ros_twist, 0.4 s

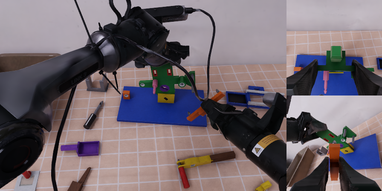R 341 -117 157, 87 43 -24, 16 -71 -68, 14. L 492 -17 166, 63 -18 -75, -10 -98 15, 56. Camera 14 18 543, 68 2 -73, -1 -100 -3

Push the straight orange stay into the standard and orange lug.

right_twist: {linear: {x: 0.000, y: 0.000, z: 0.000}, angular: {x: 0.00, y: 0.00, z: 0.00}}
right_gripper: {position: 0.000}
left_twist: {linear: {x: -0.003, y: -0.028, z: 0.003}, angular: {x: 0.20, y: 0.00, z: 0.00}}
left_gripper: {position: 0.045}
